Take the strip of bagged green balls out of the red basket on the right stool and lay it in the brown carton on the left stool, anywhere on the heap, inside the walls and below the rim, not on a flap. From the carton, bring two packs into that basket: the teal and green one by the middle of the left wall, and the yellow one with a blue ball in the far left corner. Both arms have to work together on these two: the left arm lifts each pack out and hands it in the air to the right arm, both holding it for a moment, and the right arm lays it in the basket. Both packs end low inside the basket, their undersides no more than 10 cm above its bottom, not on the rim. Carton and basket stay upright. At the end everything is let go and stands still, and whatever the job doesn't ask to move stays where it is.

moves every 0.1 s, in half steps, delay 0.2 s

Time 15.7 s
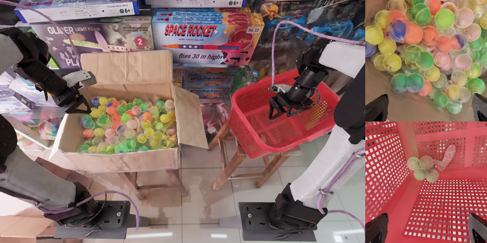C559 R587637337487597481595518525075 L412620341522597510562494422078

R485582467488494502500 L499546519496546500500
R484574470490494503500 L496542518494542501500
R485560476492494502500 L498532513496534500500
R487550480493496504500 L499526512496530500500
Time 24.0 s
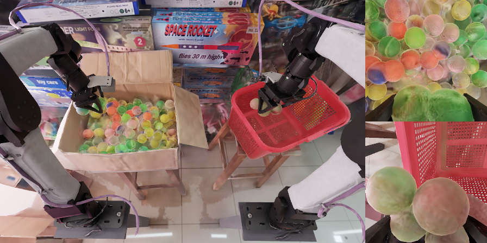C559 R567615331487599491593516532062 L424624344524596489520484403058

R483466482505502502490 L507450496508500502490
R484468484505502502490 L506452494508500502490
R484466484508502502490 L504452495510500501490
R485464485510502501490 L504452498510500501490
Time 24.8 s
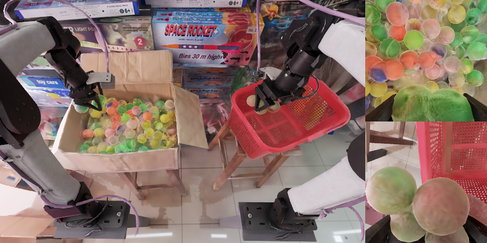C559 R561609329486599496594514532062 L425620344524597490520485403058

R496476493505500502490 L503462496508500502490
R496476493505500502490 L503462496508502502490
R496476493507500501490 L502462499508502502490
R497478495507500501490 L502466499508500502490
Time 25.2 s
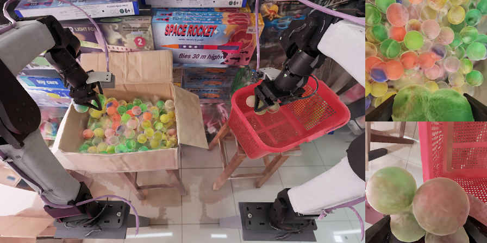C559 R561609329486599495594515531062 L425619344524597490520485403058

R498484496 L500480500
R499494498 L499494498
L497504499
L498504501
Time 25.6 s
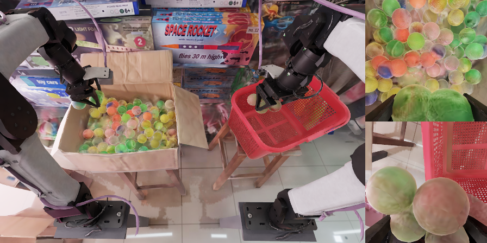C559 R561606328486599498594514532062 L426615344523597494520489403058

L499504503
L499504503
L497504504
L496504502
L496504502
L498506501
L498506501
R490502503499500503490 L498504501499498498490
R481504503 L496504502498494496490
R457504505498502505490 L496502502498484492490
R439506508497504506490 L500500500496476488490
R423506514498508508490 L500498500495468482490
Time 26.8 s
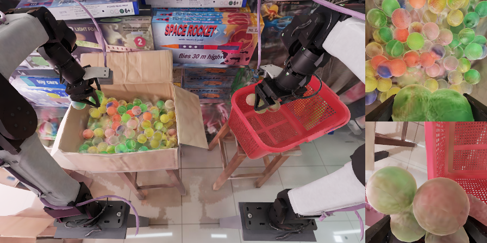C559 R559606328485599498594515532062 L426614343523597494521488403058

R418508517499510510490 L500498500495464478490
R417506522499512510490 L502498499494462476490
R416504525499514512490 L505498497491462475490
R413504529499514512490 L507498496491462475490
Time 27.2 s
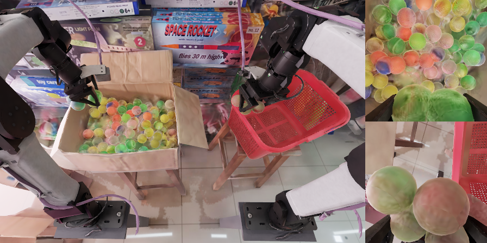C559 R547607327482598496593518532062 L425614344529596496534486407058

R413504529499514512490 L509498495490462473490
R412504527499514510490 L509498495488460474490
R412504527499514512490 L509496495490460473490
R412504527499512512490 L509494495488460474490
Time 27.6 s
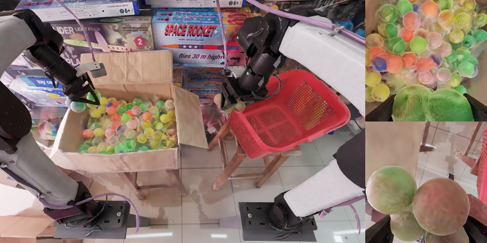C559 R531607329477597496593524528062 L424613343538592498550478416058

R411504528499512512490 L507494496489462472490
R409504529499512512490 L506490499490462473490
R408504527499512512490 L507490496487462473490
R410504526499512512490 L509492495487462473490
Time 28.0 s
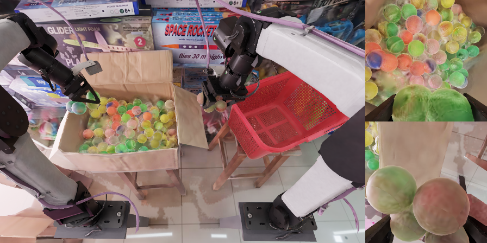C559 R518608330472596495593528525062 L423613343547588501562469428058

R411504528499512512490 L509492495487462473490
R409506529499512512490 L509492495487462473490
R408506527501512511490 L508488498488462474490
R407506525501512511490 L507484501490462473490
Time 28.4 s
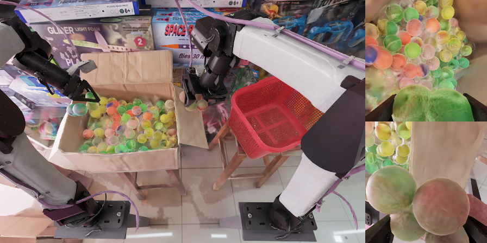C559 R504609332468594495592533521062 L423613342554584504570457443058

R405506526499512512490 L507484501493462474490
R406506528499512512490 L507482501493460474490
R407508530499512512490 L507480501496460475490
R408514527499510512490 L505474502497460477490
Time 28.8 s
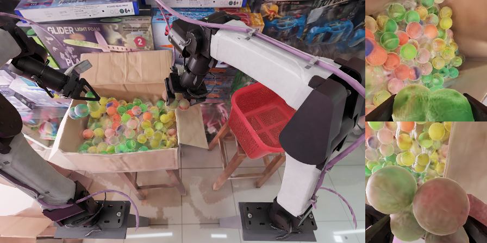C559 R491609333464593495591536518062 L423614342560580507574448457058

R407516525499510512490 L504474503498460476490
R410526526499510510490 L503474505498460476490
R411532525498510508490 L503478505497460477490
R419546523498508505490 L503478505497460477490
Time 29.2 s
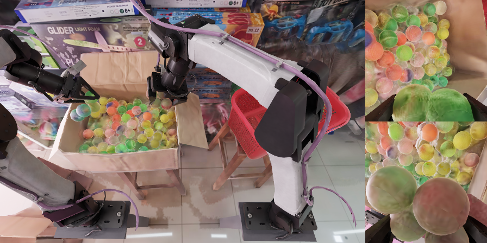C559 R478611335460591495590541514062 L423613341564575515576440475058

R426554522498508505490 L503476505497460477490
R438564520496506502490 L501476506499462478490
R449564523498506501490 L501476506500464479490
R460554524 L501478506501470481490
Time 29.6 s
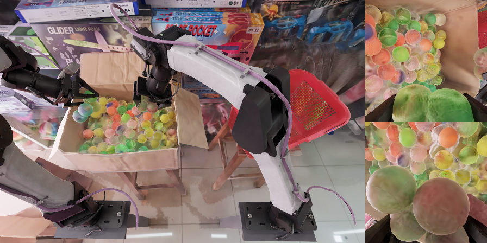C559 R465619336458591493590542509062 L423612341567571524574432495058

R472546520501504502490 L501480506502474483490
R476538518 L501480506503478485490
R477538517 L500482504504482486490
R481540515503500501490 L500482504505484488490
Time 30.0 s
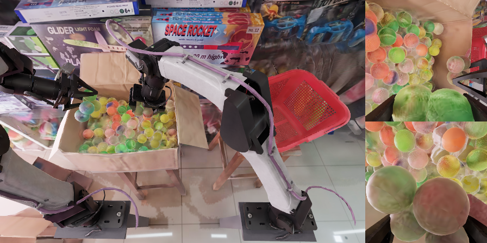C559 R462625337459591492591541507062 L423611341567568530570429506058

R484544513 L501482502506488490490
R488544511 L503484501507490492490
R488540511499500498490 L503482501507490492490
R488538511 L501484502507490492490
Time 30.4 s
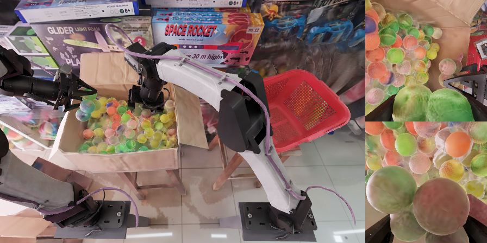C559 R460628338458591492590542507062 L423611341567567533567427512058

R488540511 L501482502507490492490
R488530511 L501484502507492492490
R488522511 L502484499508494493490
R490520510 L502484499509496495490
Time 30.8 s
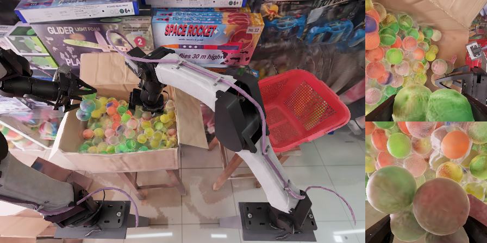C559 R460631338460591491591541506062 L423610342567566535565426515058

R491520509 L502486499509498495490
R492520507 L503486501509498495490
R492522507 L501492502505500497490
R494520506
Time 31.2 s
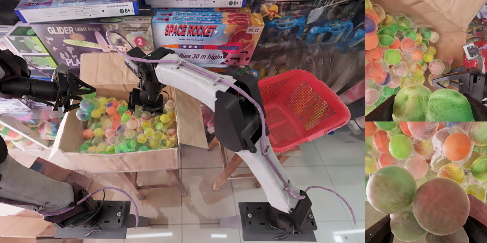C559 R459632338459591492591542506062 L423609341567564537564425515058

R496514505
R499508503
hold
hold
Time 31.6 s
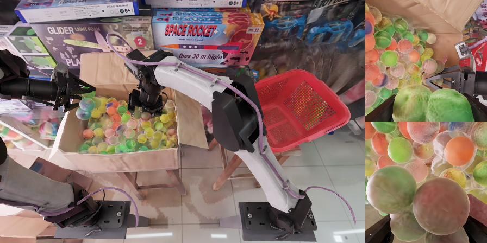C559 R458634339459591492591542507061 L423608342568563539563423514058

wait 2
R500506500
R499514498
R494534494
R493548490
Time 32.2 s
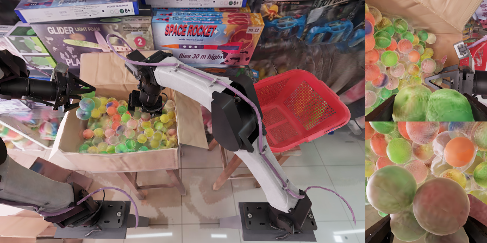C559 R458635339459591492591542507061 L423608342568563539563423514058

R492548493
R490542499
R492528507
R496520509
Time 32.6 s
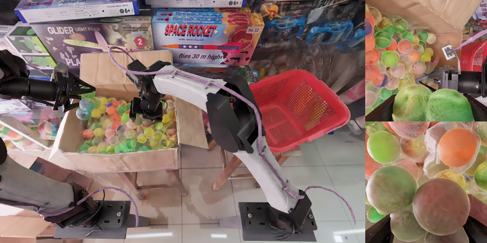C559 R458642337460591490591541507061 L423608342568563539563424514058

R498516505
R502516504
R504514503
R506514499
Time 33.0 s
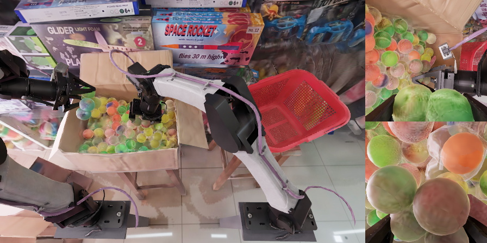C559 R456643338458590492590543507061 L423608342568563539563424514058

R506514499499500494521
R506514499499500494521
R506512499497500495519
R506504499
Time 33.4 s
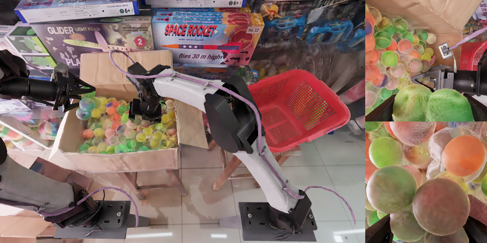C559 R456644338458590492590543507072 L423608342568563539563424514058

R505484502
R506470503
R516446505504502503500 L500502500
R525426505506502503500 L503502501
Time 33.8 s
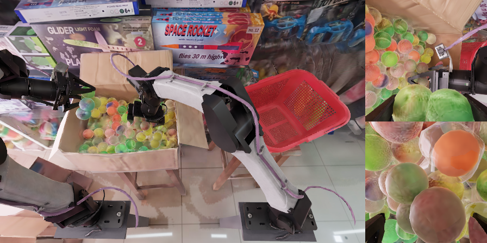C559 R457646337460591491591540506081 L423608342568563539563424513058

R536402499513508507500 L513502502
R543380495519512510500 L523502501
R534390500518512513500 L524502503
R529394507525516516500 L541502500
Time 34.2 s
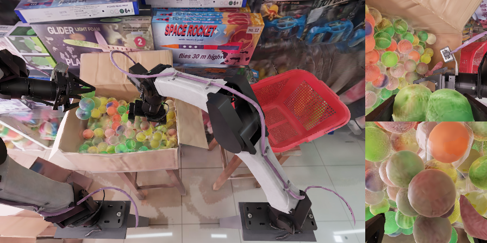C559 R461642335462592491592539506081 L423608342568563539563424514058

R530404504527520517500 L555502500
R538416498525522513500 L559500500
R534402500530524518500 L559500504
R530392504536526521500 L558502507
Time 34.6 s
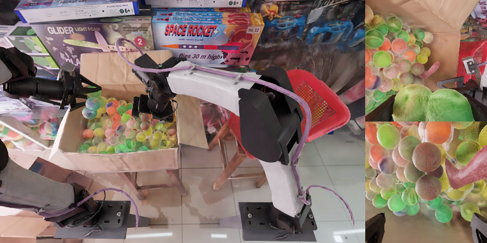C559 R467630332458591501591541503081 L429608342568563538563423514058

R530398500534524520500 L554504507
R528396496534524520480 L555502509501494502490
R530396497536526521480 L556500511503494501490
R532406496533526519489 L553502510503494501490
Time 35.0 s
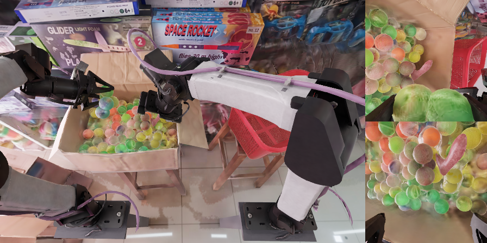C559 R474618329455588517589546499077 L438608343569563537563423513058

R535402497533526519500 L560500511503494501490
R538398498534528520500 L567500514503492501490
R530418502529524516500 L552500513503492501490
R524434503524518514500 L556498515504492503490
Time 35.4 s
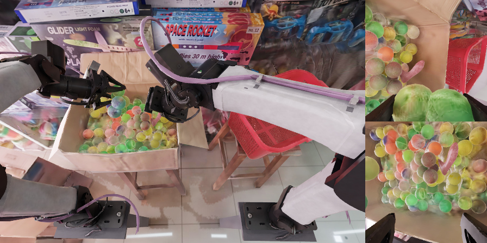C559 R479607326452581533586551497062 L448609343569563536563424514058

R515448508518516513500 L561498517504492503490
R513464507514512509500 L570500517505492502490
R507468505512508509500 L571498514505492502490
R504468507509504509500 L552496517505490502490
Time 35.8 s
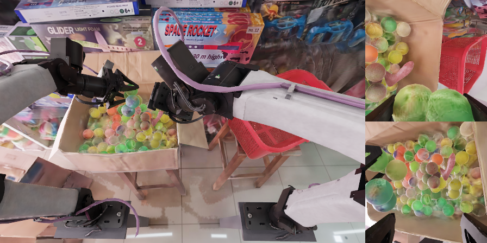C559 R483600325453576544584555494062 L460609344569564535564424514058

R503470505509504509500 L540494519507490501490
R503470505509504509500 L535494518507490501490
R503470505509504509500 L531496515506492499490
R502474504507502510500 L527498513506494499490
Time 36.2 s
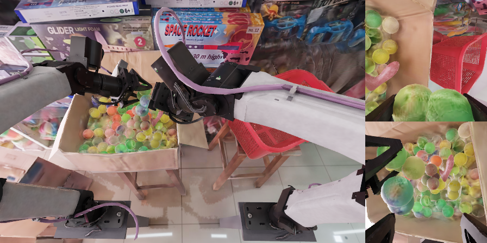C559 R483599326454576546583555494062 L468609345568565536564425515058

R499482503506502506500 L523500513504494500490
R499494503 L520502512504494500490
L519502510504496500490
L520502512504496500490
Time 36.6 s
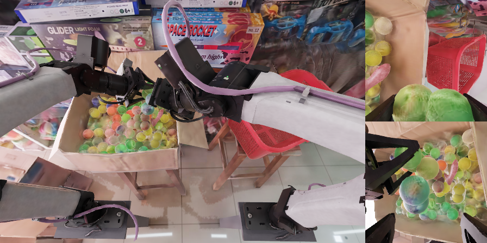C559 R484596326451572549581558495062 L472608346567564536564424515058

L522504511504496500490
L520504512504496500490
L514504513504496500490
L507504512505496502490
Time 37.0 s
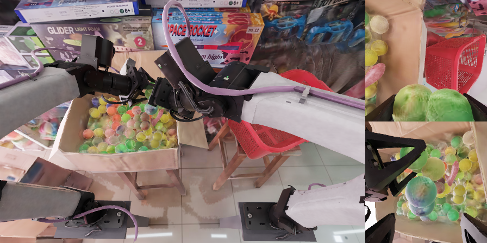C559 R484595326451572549581558495062 L474608346567564537564424515058

L506504511505496502490
L506504511
L507502510
L506504506
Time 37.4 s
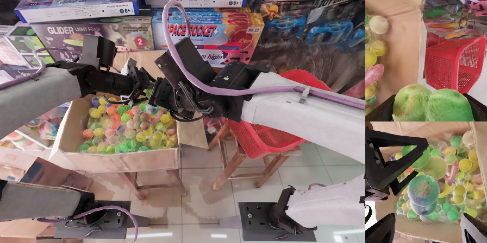C559 R484595326451572549581558495062 L475608346567564538564425515058

L502506504
L500508500
L500506500
hold
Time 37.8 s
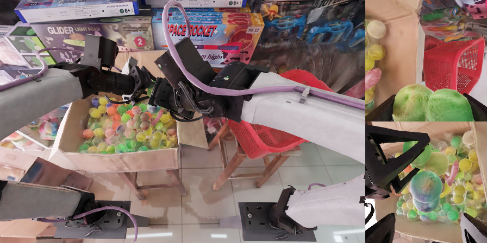C559 R484595326451572549581558495062 L475608347566563540564424514058

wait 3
R495508503
R490514507
R479530516
R471540522
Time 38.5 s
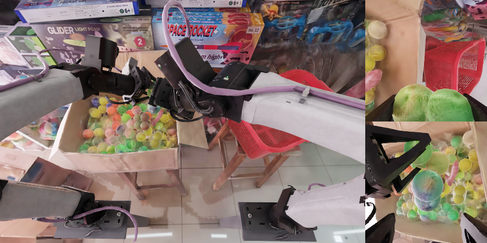C559 R483596326451572549581558495062 L475609347566564540564424514058

R473538521
R476530522
R477518521
R477514521
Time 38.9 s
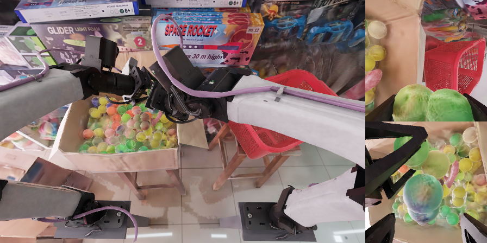C559 R481602328453574548582557494062 L475609347566564540564424514058

R481516519
R484514518
R488508516
R488508516
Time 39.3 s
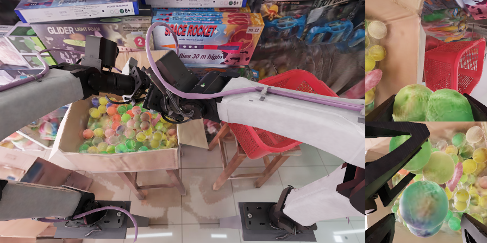C559 R478605330452573549582557494062 L475609347566564540564424514058

R488510516
R489512517
R491506514
R493500513
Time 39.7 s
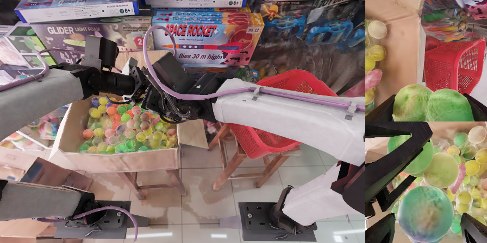C559 R477607332452573549582557495062 L475609347566564540564424514058

R494496510
R496498509
R496498509
R496498509
